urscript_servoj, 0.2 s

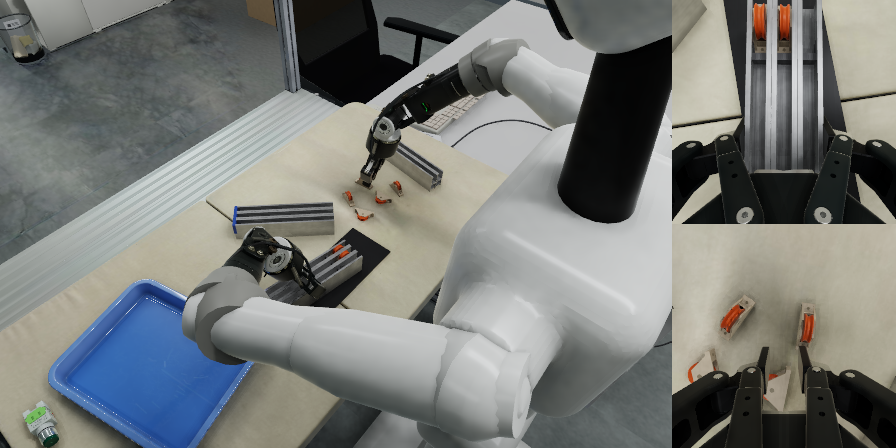R joints -78 -32 124 -59 -26 7 36, 492 -306 51, 20 4 -98, 21 -98 0, 27. L joints -69 15 -107 -61 -35 -40 -20, 400 20 41, -8 -44 -89, -98 18 1, 64. Camera -22 428 881, 43 -50 -75, -76 -65 0
servoj([-1.3638, -0.5591, 2.1689, -1.0271, -0.4461, 0.1256, 0.6353]) # right
rq_move(177) # right
servoj([-1.1967, 0.2681, -1.8613, -1.0693, -0.6120, -0.6958, -0.3487]) # left
rq_move(71) # left

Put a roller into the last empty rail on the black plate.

servoj([-1.3536, -0.5504, 2.1575, -0.9860, -0.4734, 0.1400, 0.6473]) # right
rq_move(175) # right
rq_move(188) # left
